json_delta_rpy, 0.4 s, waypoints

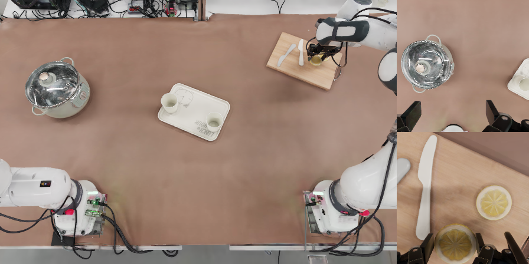R 665 -565 61, 2 2 -100, -2 -100 -2, 59. L 525 505 513, -5 4 -100, 9 -99 -4, 85. Camera -87 11 1048, 35 1 -94, 0 -100 -1

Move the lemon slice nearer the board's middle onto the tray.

{"right": {"position": {"x": -95.0, "y": 150.8, "z": 29.2}, "rotation": {"roll": -1.1, "pitch": 1.3, "yaw": 11.6}, "grip": 0.23}}
